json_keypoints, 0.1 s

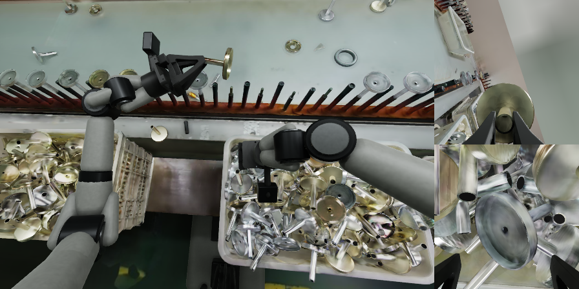R 414 -84 143, 13 0 -99, -7 100 -1, 73. L 585 71 318, 39 -90 17, -31 5 95, 13. Base. Camera 290 -8 651, 30 8 -95, 7 -100 -7
{"right": {"points": [398.2, -83.8, 261.5, 417.8, -129.9, 143.1, 411.0, -37.6, 142.2]}, "left": {"points": [537.8, 180.0, 297.3, 579.5, 72.2, 333.6, 589.6, 70.6, 302.3]}, "base": [0.0, 0.0, 0.000]}

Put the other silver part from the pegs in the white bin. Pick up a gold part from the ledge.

{"right": {"points": [394.5, -79.4, 279.1, 412.8, -124.6, 159.8, 405.8, -30.7, 160.3]}, "left": {"points": [537.8, 180.1, 297.5, 581.5, 71.9, 327.3, 587.7, 71.0, 308.3]}}
